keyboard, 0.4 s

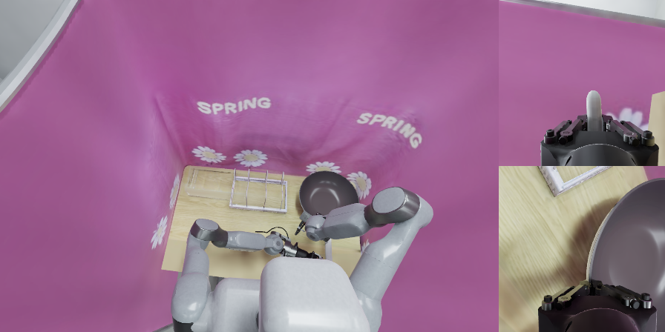R 342 1248 315, 23 92 31, 53 -39 75, 4. L 377 1190 86, 92 -4 -38, -4 98 -20, 21. Camera 1346, 0 89 45, 100 0 0

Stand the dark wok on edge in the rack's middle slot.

R> r14 x4 L> r13 x21
